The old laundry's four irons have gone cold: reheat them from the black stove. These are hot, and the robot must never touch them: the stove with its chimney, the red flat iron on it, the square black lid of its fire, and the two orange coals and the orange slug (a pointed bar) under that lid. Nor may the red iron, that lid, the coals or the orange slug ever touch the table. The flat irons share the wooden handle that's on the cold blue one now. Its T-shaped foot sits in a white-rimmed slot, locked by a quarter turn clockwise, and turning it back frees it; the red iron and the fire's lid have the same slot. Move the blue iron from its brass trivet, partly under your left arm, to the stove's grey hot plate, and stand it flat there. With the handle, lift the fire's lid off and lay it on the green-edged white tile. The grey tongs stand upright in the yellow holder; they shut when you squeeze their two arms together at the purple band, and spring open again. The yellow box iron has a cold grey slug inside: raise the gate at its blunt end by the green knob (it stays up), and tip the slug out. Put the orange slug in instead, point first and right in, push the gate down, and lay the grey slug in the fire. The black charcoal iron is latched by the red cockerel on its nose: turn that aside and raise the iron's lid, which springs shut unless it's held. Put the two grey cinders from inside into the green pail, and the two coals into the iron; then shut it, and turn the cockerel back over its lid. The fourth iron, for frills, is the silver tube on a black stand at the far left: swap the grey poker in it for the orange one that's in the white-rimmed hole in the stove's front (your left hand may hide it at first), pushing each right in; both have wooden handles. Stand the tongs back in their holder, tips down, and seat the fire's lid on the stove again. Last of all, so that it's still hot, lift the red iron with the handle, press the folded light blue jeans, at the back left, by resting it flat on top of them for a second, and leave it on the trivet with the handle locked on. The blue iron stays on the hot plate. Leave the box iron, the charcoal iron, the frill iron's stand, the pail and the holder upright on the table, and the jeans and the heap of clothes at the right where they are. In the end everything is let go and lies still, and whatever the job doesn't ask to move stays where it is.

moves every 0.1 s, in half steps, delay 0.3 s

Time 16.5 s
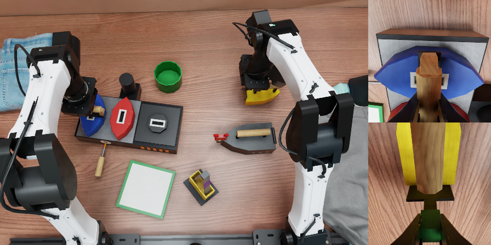C570 R543706351487599497506498400017 L433699330500600498511502599017

L502500504
hold
hold
hold
hold
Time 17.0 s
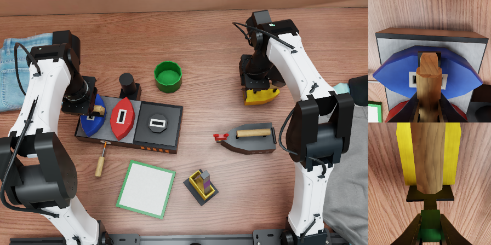C570 R543706351487599497506498400017 L433699330500600498511502599017

R500500500499500502540
R500500500500500500540
R499502502500500500530
R499508502
R500512500
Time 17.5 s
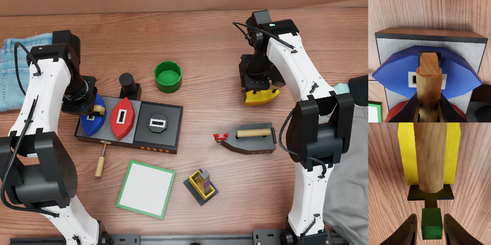C570 R543706351487599498506499400041 L433699330500600498511502599017

R500512500
R499512502
R500510500
R526498502498500503500 L502498501
R555486504498500506500 L503496502
R572474507498500509500 L505494504
R578482514501500516500 L504486505
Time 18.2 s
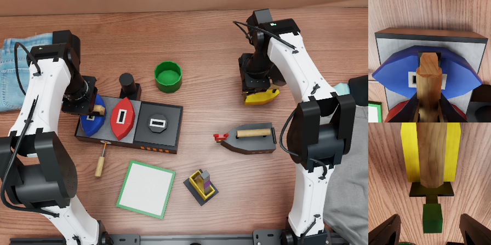C570 R543705351487599498506499400057 L433699330500600498511502599017

R562494514503496520500 L501482506
R546506509501494521500 L500476507
R531510506500494520500 L498474506
R515520504499494514492 L498470506
R503528502499494512492 L496470505
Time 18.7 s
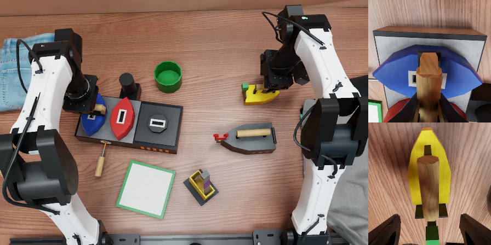C570 R558702352480598498503498400057 L434698331501600496512504599017

R497534500497496508500 L496470505
R500538497495498506500 L496472505
R502544491492500504500 L496474502
R503546490492500504500 L497474500
R503546490492500504500 L497476500
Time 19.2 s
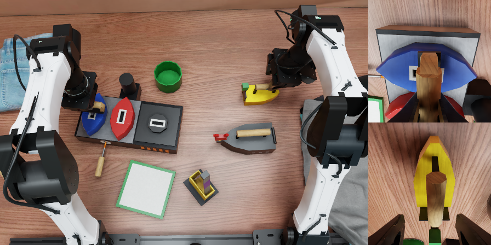C570 R560703353475597500506501400050 L434695332500600497512503599017

R503542490492500504500 L497478500
R503536490492500504500 L496482502
R503530490492500504500 L497484500
R503528490493500502500 L497486500
R503528490493500502500 L497486500
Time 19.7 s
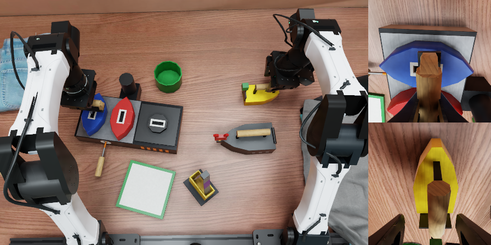C570 R560706353474597500506501400050 L434693332500600497512503599017

R502524491493500502500 L497486500
R501514496 L497488500
R501504498 L496490499
L496492499
L496492499
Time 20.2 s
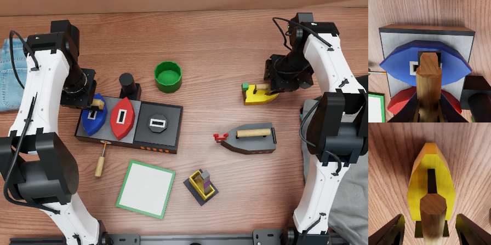C570 R560709352473596496506498400050 L434693332500600497512503599017

L497492500
L498492499
L500492500
L500492500
L500492500
L500494500
L500496500
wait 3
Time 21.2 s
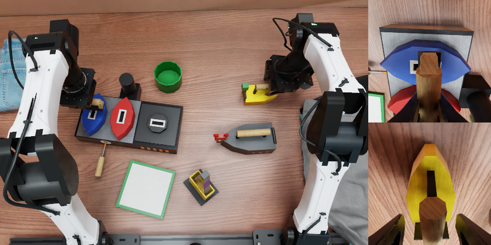C570 R560709352473596496506498400050 L434692332500600498512502599017

L506492499500506500490
L512486497500512500490
L525486497502528501490
L540492497502542501490
L549496495500552500490
L549502492497554500490
L547506488497556500490
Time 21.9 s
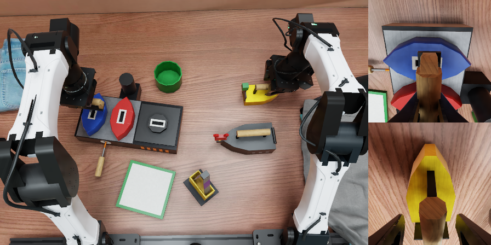C570 R560709352473596496506498400050 L436690331500600498516502599017

L548508486497558500490
L548510483497558500490
L547514481494558501490
L547516481494558501490
L548516483494558501490
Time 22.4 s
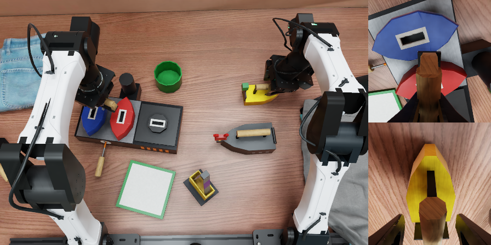C570 R560709352473596496506498400050 L445688331500600500546500589017

L546516482494558501490
L546516482494558501490
L546516482496558502490
L547516481496558502490
L546516482496558502490
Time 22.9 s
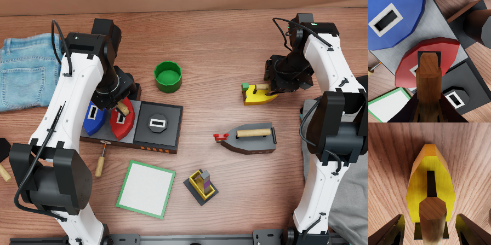C570 R560709352473596496506498400050 L456688330500600500575500566017

L545514484496558502490
L545514484496558502490
L545514487496558502490
L547514488496558502490
L546514489496558502490
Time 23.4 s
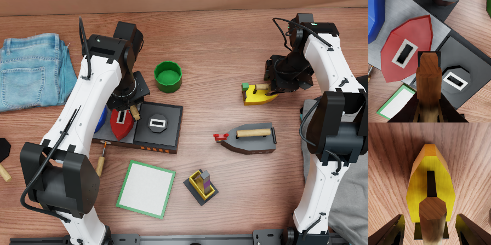C570 R560709352473596496506498400050 L465688327500600500591500541017

L547514491496558502490
L548514493496558502490
L541528496496552502490
L534542498495544504490
L521544499492530504490
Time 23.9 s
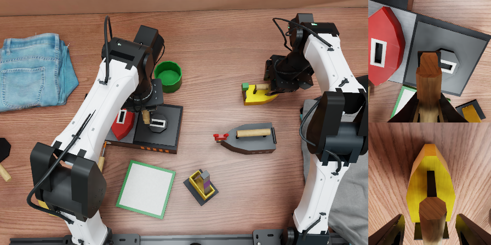C570 R560709352473596496506498400050 L475687325500600501600500505017

L512554497491520506490
L505558496491514506490
L500560493491510506490
L500560490488508506490
L500558490488508506490
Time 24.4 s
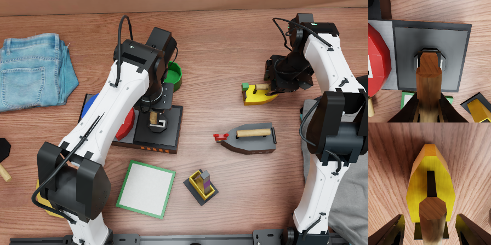C570 R560709352473596496506498400050 L479688326501600503599500489017

L500556493489506504490
L500558490489506504490
L500554490488506506490
L500548490488506506490
L500544490491506506490
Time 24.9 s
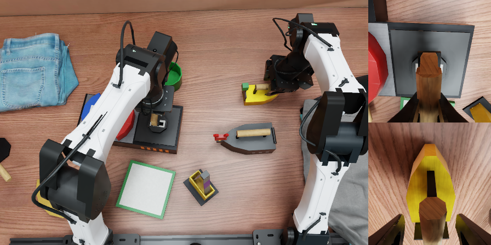C570 R560709352473596496506498400050 L479692326501600503599500489017

L500542490491506506490
L500540490489506504490
L500538490491506506490
L500534493492506504490
L499522494495504504490
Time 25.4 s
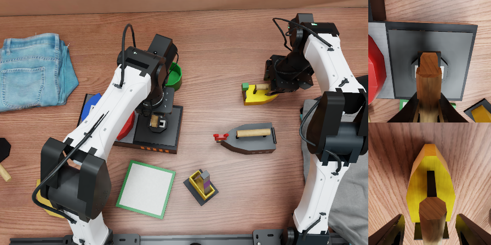C570 R560709352473596496506498400050 L479694325500600502599500488017

L498508499
hold
hold
hold
L498508496
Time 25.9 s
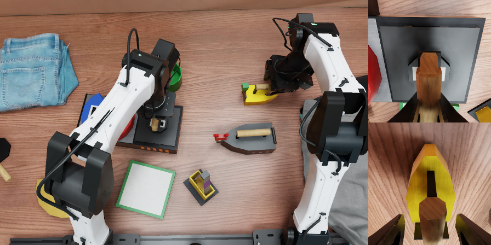C570 R560709352473596496506498400050 L479698324499600498599501486017

L498512493500496500490
L497510490
L499502494
L500496500
L500496500
L500498500
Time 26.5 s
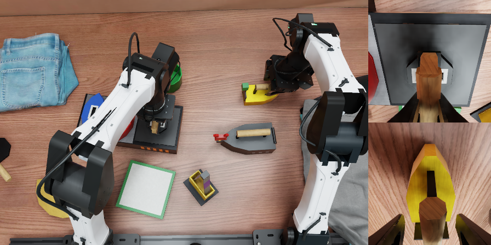C570 R560709352473596496506498400050 L479701323498600497599501486017

L500498500
L500498500
L500502500
L500506500
hold
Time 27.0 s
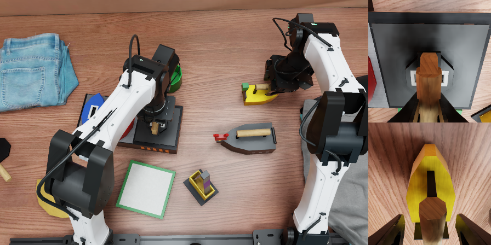C570 R560709352473596496506498400050 L479702323498600497599501486017

hold
hold
hold
hold
hold
hold
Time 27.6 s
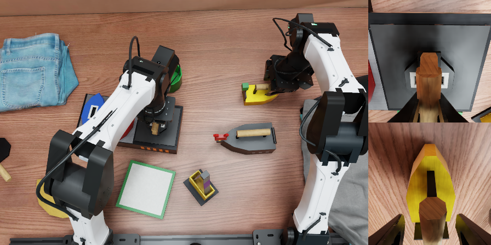C570 R560709352473596496506498400050 L479703323499600498599501486017

L500500500500544500490
L498500499500590500490
L497500500500630500490
L496500499499652502490
L494500498499662502490
L494500501499666502490
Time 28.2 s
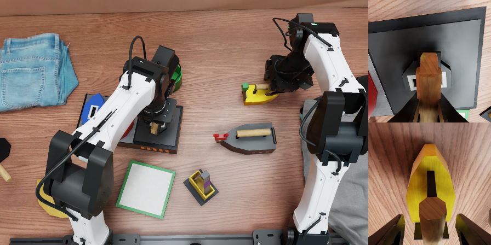C570 R560709352473596496506498400050 L479703323499600498594500465017

L493500502499668502490
L492502504499670502490
L492502504499624502490
L493502502499578502490
L494502501499540502490
